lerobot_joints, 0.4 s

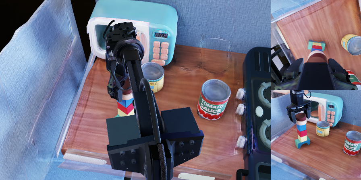R joints 21 12 4 1 71 -48, 324 128 144, 0 1 -100, 93 -36 0, 55. Camera -108 13 730, 58 12 -80, 21 -98 0
{"j1.pos": 21.2, "j2.pos": 12.1, "j3.pos": 3.8, "j4.pos": 0.9, "j5.pos": 71.3, "j6.pos": -48.4, "grip.pos": 98}

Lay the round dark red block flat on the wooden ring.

{"j1.pos": 19.5, "j2.pos": 7.5, "j3.pos": 0.6, "j4.pos": 1.2, "j5.pos": 77.5, "j6.pos": -50.1, "grip.pos": 99}
